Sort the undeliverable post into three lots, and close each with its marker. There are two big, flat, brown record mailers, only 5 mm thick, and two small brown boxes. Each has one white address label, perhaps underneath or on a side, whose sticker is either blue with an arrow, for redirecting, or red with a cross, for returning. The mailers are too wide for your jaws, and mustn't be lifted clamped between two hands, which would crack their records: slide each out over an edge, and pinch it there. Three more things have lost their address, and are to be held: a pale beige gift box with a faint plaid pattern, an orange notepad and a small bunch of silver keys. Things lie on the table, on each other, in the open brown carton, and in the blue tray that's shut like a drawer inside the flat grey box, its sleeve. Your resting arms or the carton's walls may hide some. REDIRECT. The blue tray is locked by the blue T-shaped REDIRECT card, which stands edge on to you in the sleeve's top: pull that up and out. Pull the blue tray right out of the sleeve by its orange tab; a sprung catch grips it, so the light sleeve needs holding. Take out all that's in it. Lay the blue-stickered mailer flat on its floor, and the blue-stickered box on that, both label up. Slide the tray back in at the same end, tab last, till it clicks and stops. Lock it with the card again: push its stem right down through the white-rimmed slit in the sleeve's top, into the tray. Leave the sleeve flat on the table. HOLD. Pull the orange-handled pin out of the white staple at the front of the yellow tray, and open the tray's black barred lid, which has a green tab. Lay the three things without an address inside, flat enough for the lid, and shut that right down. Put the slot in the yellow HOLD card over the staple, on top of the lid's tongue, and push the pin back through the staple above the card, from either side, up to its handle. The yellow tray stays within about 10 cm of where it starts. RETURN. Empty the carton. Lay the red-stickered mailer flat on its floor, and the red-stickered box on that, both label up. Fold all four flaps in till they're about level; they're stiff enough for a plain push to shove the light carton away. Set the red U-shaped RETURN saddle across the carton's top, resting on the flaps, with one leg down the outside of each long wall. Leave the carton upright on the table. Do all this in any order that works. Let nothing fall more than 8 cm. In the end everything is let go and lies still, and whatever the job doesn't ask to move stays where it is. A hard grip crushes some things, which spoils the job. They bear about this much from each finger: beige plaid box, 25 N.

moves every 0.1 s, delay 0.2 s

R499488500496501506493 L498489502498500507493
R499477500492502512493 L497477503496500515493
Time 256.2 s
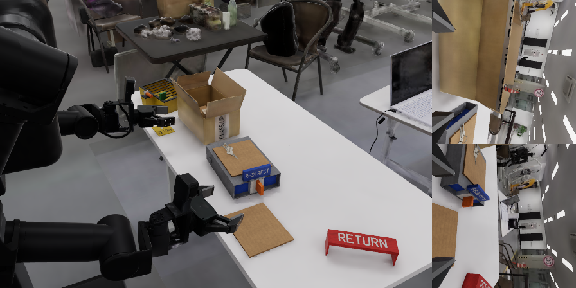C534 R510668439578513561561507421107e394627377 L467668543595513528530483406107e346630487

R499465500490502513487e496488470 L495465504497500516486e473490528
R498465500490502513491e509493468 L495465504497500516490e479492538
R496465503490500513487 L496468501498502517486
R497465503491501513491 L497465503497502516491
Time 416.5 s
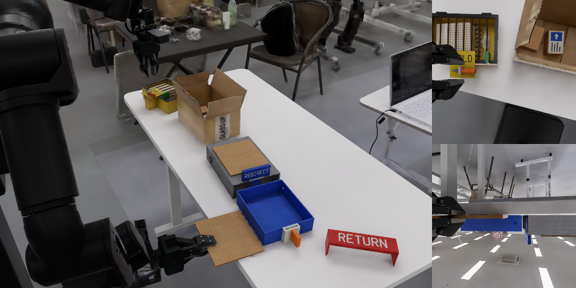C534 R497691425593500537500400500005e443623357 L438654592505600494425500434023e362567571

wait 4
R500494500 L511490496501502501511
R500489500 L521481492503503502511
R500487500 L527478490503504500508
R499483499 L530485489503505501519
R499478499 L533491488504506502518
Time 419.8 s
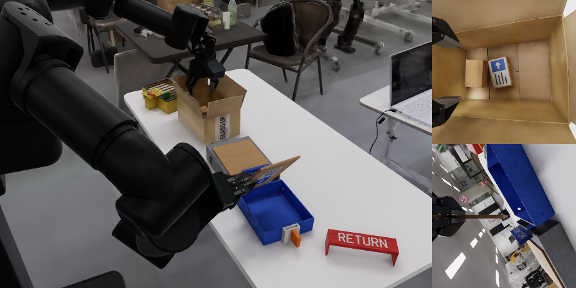C534 R523655440581515557455453576005e480593357 L485665576493599516410500456074e412578562

R511497503483495493496
R509498504483495493496
R508498504483496493496
R508498504483495493496
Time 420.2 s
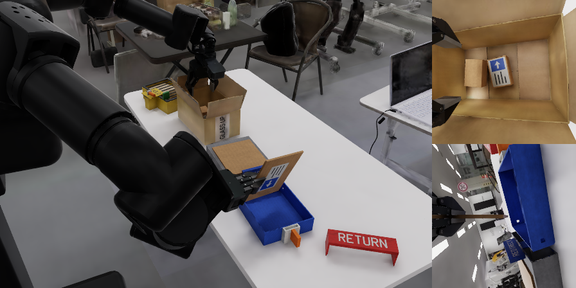C534 R526655442578521559446475581005e481587354 L485665576493599515410500456074e412578562

R506498504483495493496
R506498503483495493496
R504498503484495493496e501488496
R505498502483495493496e500490496
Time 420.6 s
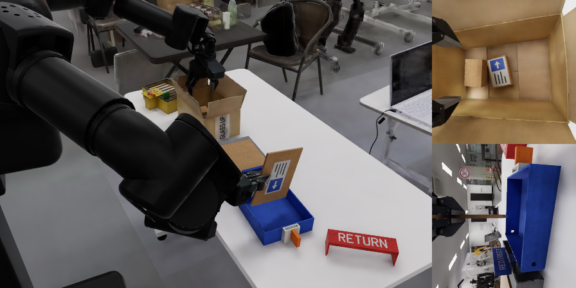C534 R529656444576529558438505579005e484581354 L485665576493599515410500456074e412578562

R504498502483495493496
R504495504484495493496
R502497503484495493496
R500498503484495493496
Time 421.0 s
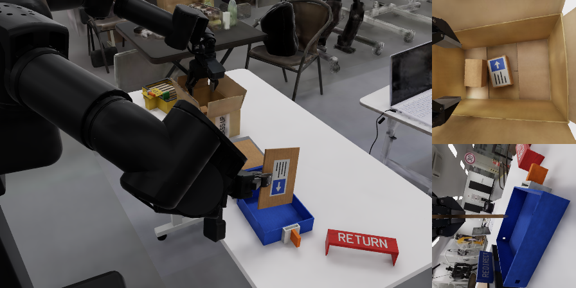C534 R531656444576535555435531570005e485576354 L485665576493599515410500456074e412578562

R499499503483495493496
R499499503483494493496
R498500503483494493496
R497501502483495493496
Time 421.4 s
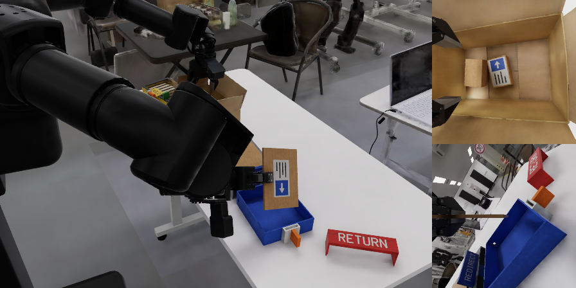C534 R531656445576540551435551556005e488572356 L485665576493599515410500456074e412578562

R496502502483495494496
R496503501483494494496e507496514
R495503501483494494496e507498515
R493504501483495493496
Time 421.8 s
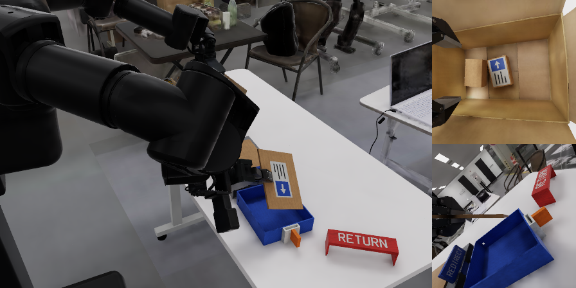C534 R531657444576546546438571533005e492568363 L485665576493599515410500456074e412578562

R491506501483494493496
R491508501483494494496
R490510498483495494496
R490509499485495495496
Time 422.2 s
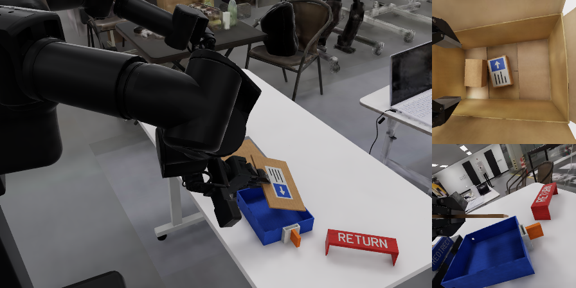C534 R528659444578548539444582510005e495568371 L485665576493599515410500456074e412578562

R492509498489497497496
R494507497492498497496
R494507497493498497496
R493507498493498498496
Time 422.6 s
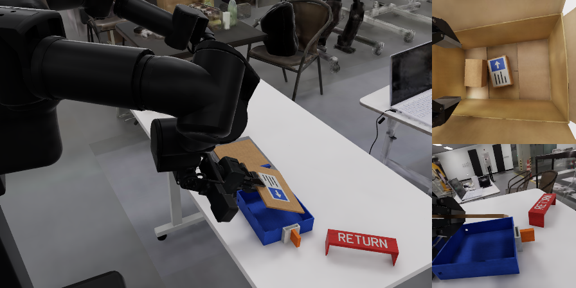C534 R526661444580549535450586493005e497569380 L485665576493599515410500456074e412578562

R493508497492498498496
R494507497492498498496
R496505498496498499496
R498502499
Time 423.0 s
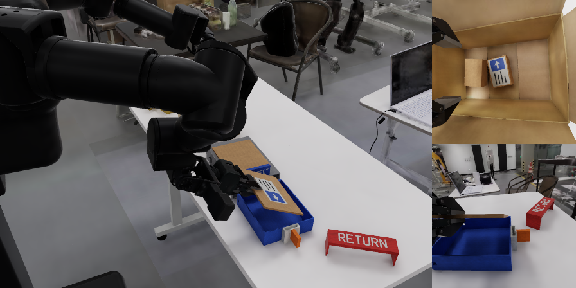C534 R524664443581550532453587482005e498570384 L485665576493599515410500456074e412578562

R499502498
R499502498
R499502498
R498502498
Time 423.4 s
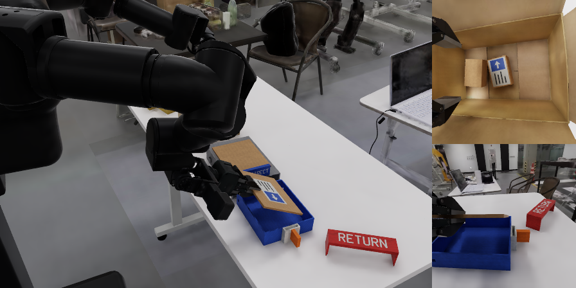C534 R523664443581550533454587481005e498571385 L485665576493599515410500456074e412578562

R499501498
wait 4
R501503502
R502506504500501499496
R504509504
R505510504
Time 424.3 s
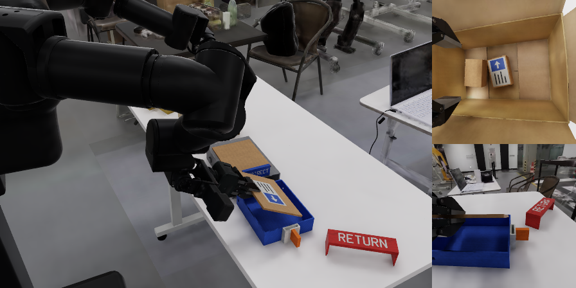C534 R524665443581550532454587481005e498572386 L485665576493599515410500456074e412578562

R508514504
R509516504
R507512502
R505510501
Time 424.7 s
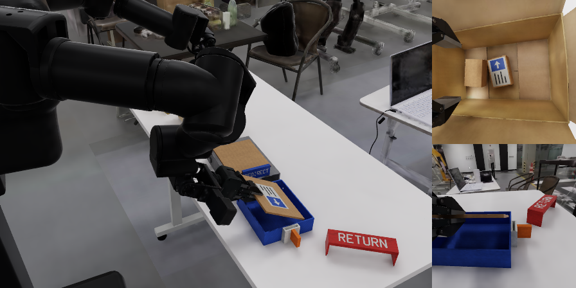C534 R526670445581549532454587482005e498575388 L485665576493599515410500456074e412578562

R505510502
R505510502
R505508501
R504507501
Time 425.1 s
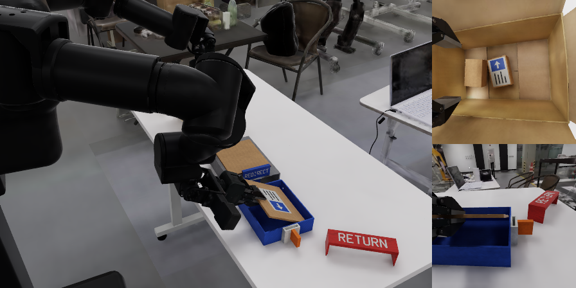C534 R528674446581549532454587482005e497577390 L485665576493599515410500456074e412578562

R503505501
R503505501
R504506501
R503505501
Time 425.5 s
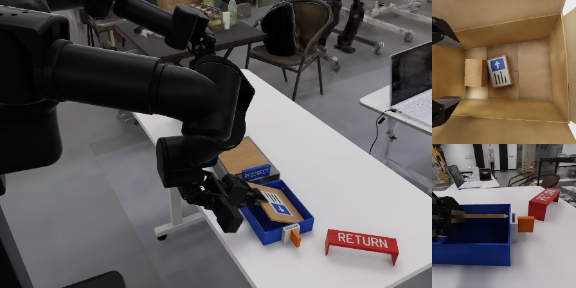C534 R529676446581549532454587482005e497578391 L485665576493599515410500456074e412578562

R501502500
hold
hold
hold
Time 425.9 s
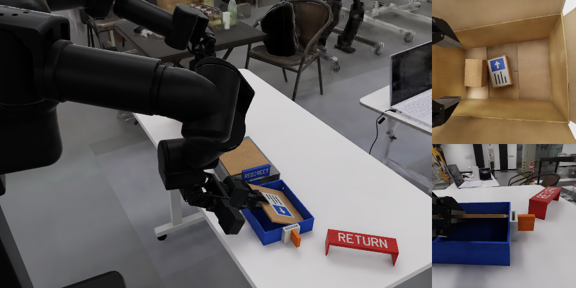C534 R530678446581549532454587482005e497579392 L485665576493599515410500456074e412578562

R502499501500500500514
R503497501500500500507
R503495501500500500514
R503495501500500500508
R499499499497500507506
R495503497494500514500
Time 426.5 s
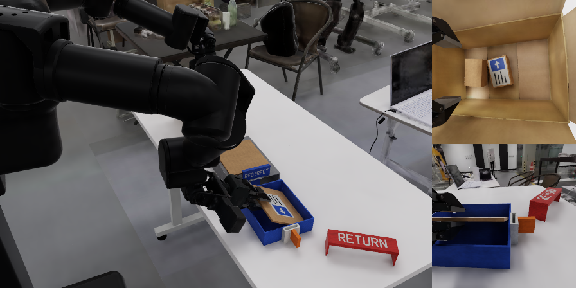C534 R531676447581549532454587482019e497577392 L485665576493599515410500456074e412578562

R495500498494500516500
R495500498494500516500
R495499498493500516500
R496499498493500515500
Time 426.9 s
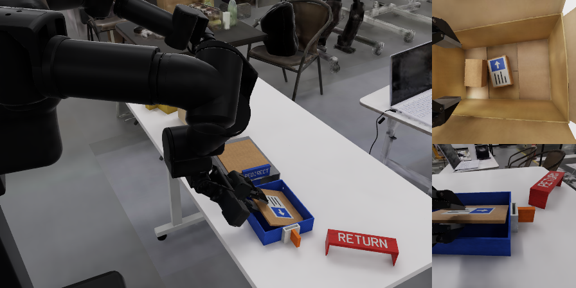C534 R527679445567570527435572474020e499570392 L485665576493599515410500456074e412578562

R497497499494500515500
R497496499494500514500
R500493500497500507500
R500492500
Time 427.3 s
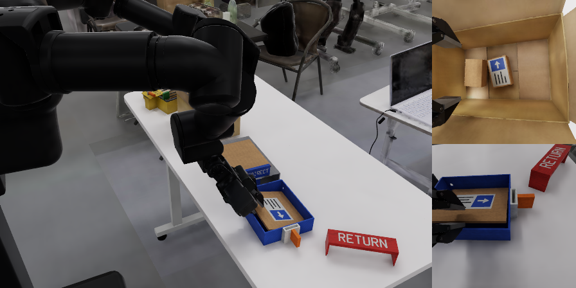C534 R524679444548586519420551468020e499563392 L485665576493599515410500456074e412578562

R498496498
R499499499
R501499499
hold
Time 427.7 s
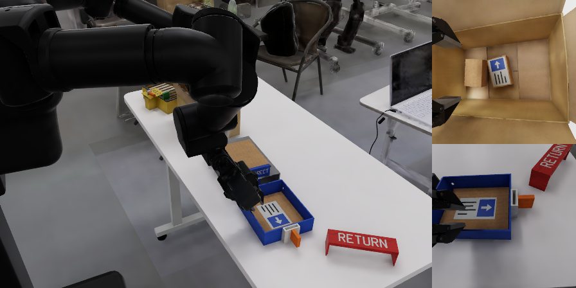C534 R524677444547586518420550468020e499560392 L485665576493599515410500456074e412579562

R497489498 L499513502
R493479497 L497526504
R493472499 L495533504500499501500
R494471500 L496533503
R497482501 L497530503
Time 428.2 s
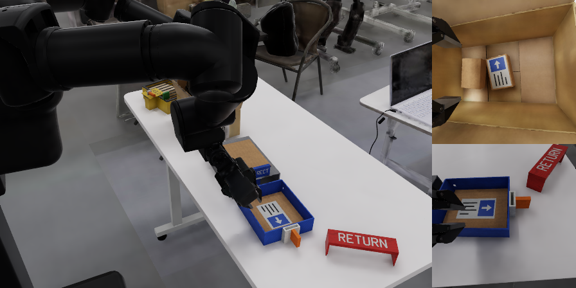C534 R522671442547587517420550468020e499557390 L484673578493598516410501456074e413582560

R500492502 L497526502
R500498501 L498518501
L500514500
L501513501
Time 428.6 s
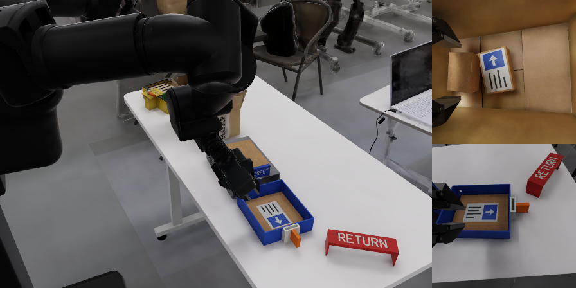C534 R521667443547586518420550468020e499553388 L482683579492598516411500455074e414587557

L500512500
L500509500
L501505499
L501505500
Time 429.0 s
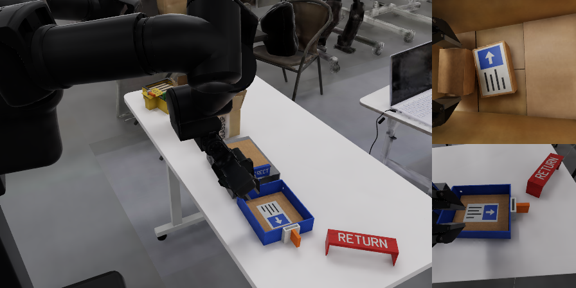C534 R521667443547586518420550468020e499553388 L482688580492598516411500455074e416589556

L501506500
L501507500
L501507500
L501504499500500500474
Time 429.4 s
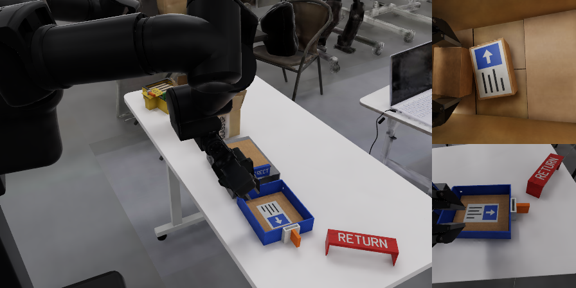C534 R521667443547586518420550468020e499553388 L482690580492598516410500455074e416591555

L501501499500500500474
L502499499500500500481
L502499498500500500482
L501500498500500500482
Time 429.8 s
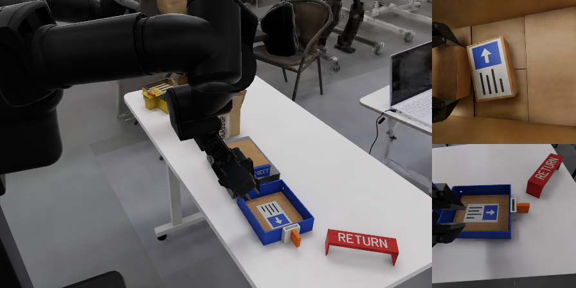C534 R521667443547586518420550468020e499553388 L482691581492598516411500455067e417591554

L501500499500501500482
hold
hold
hold
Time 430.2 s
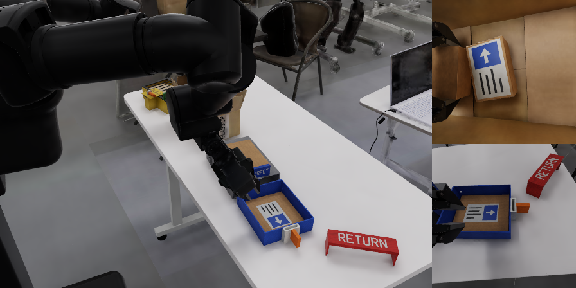C534 R521667443547586518420550468020e499553388 L482691580492598516410500456067e417591554

hold
R499499503502507504500 L502486497
R498497506503514508500 L503472495
R500496508504514507500 L506462496
R500497507503512506500 L507461496
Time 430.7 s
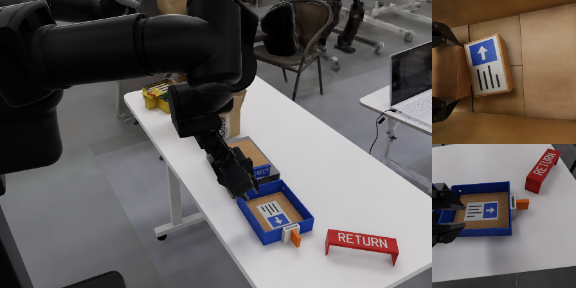C534 R520666443544589515414546477020e499553388 L482687578491598515410499456067e416589556

R500499505502511506500 L507461494
R501499505502507503500 L505473498
R500499504502507504505 L505473498
R498499504502509506505 L503468495
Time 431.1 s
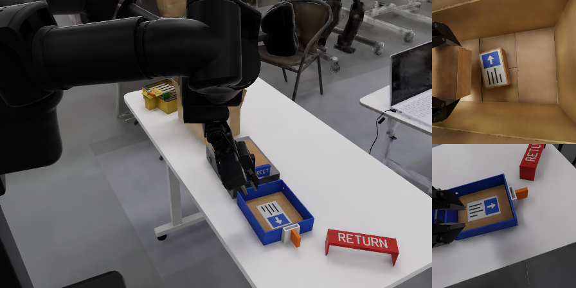C534 R520665446539591512409540491020e499554388 L484673576492598516410500456067e414582560

R500498505503511506500 L507461494
R500499504502507503500 L506473497
R501499504502507503500 L505475493499501495490
R499499504502510506500 L503471488497502491490
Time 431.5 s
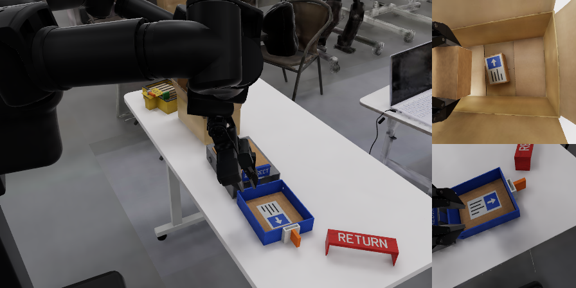C534 R519664447534594511406534504025e499554388 L486662573492598516410500456067e411576562

R500498505503511506500 L506464485496502488490
R500499504502506503500 L505477491497501493490
R500500503501507504500 L504479488497502492490
R499499504502511506500 L504475482495503489490
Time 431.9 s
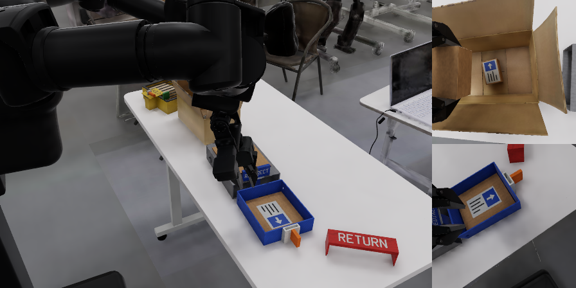C534 R518664448528595510405527516025e499555388 L487652568503599512409508459067e405573566

R501498505503511506500 L505470480495503488490
R500498506503513507506 L506475478494503485490
R499498506503516509506 L507481475493504482490
R499497508503517508508e501509501 L504489474492505482490
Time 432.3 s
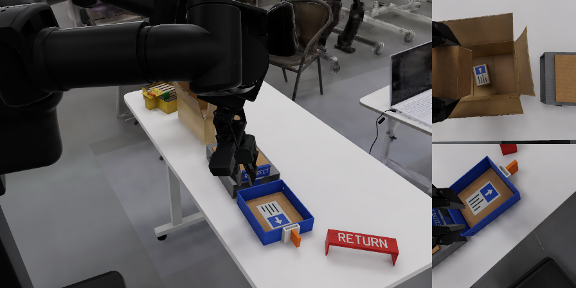C534 R517663450520598508407516533027e499556389 L489643559521598504410521462067e397572569

R499496510501517508505e501509505 L503494473492505483490
R497496510501517510507 L502497473493504483490
R499496511501517509505 L503499472493505483490
R499497509500517509507 L503500471492505484490
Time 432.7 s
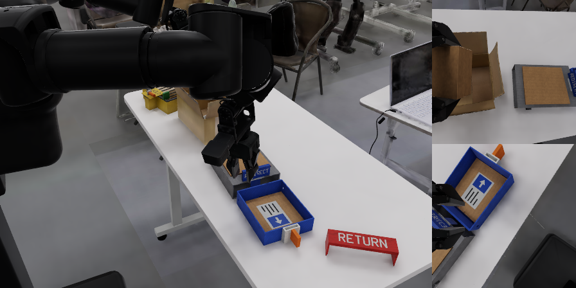C534 R515661454508599507417503555035e499558390 L492639548546588492416540465067e387574571

R499498509500517509505 L503501472492504483490
R500498507500517509507 L503501472493505483490
R499498506500517509505 L501502472492505484490
R499499506500517509507 L502501472492505483490
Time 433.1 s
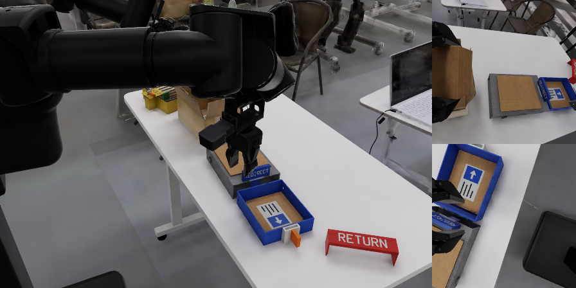C534 R514659457498600507431493572042e499559393 L494639537563575480424555466067e381577571

R499499506500517509505 L502502473493505484490
R499499505500518509507 L502503473493504484490
R499499505500517509505 L503503473493504484490e499520494
R499500505499516510506 L502503470492505484490e502523493
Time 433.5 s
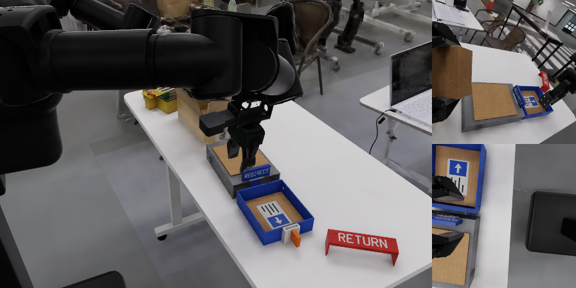C534 R512657461484598511455483588051e499561394 L496638524580550467440571464067e377582570

R500500505499516510500e500513500 L503503471492505483490
R499500505498516511505e499515501 L504503472492505483490
R497499506498515513500 L504504472492505484490
R499499507498515513500 L503507472492505484490
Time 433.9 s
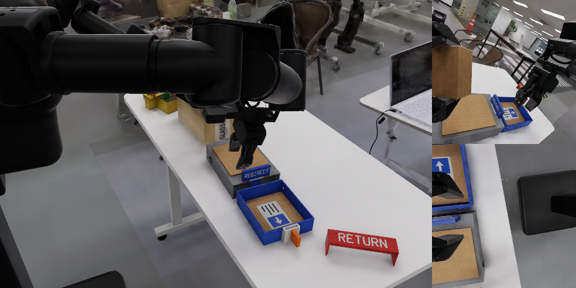C534 R511656463472595515480479596057e499565394 L498637512587524456457581460067e380590567

R498499507498515513500 L503508472492505484490
R498500505498515512505 L504513471493505484490
R498500505498514512500 L505515470493505483490
R497500506498514513505 L505519470492505483490
